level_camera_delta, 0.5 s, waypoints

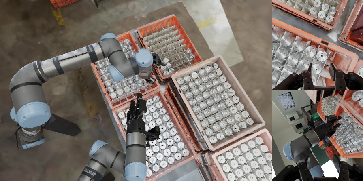R 0 805 219, 0 28 96, -44 86 -25, 62. L 48 1019 394, 5 100 7, 76 1 -65, 47. Camera 1265, 0 95 30, 100 0 0

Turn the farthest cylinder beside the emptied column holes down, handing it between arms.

R500500500500500500499 L514495506501470499499
